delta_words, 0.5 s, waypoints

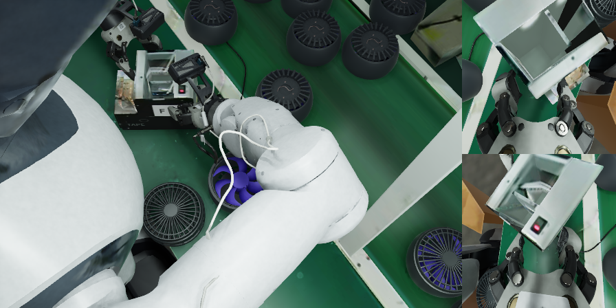R -101 923 526, -58 60 55, 78 20 60, 70. L -193 918 621, 50 75 -43, -58 -7 -81, 73. Camera 1025, 0 92 40, 100 0 0

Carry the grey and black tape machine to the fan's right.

R left 10 up 4 away 4 tipaway 1 tipleft 1 close 4 L right 6 up 4 near 4 tipnear 1 tipright 1 close 7
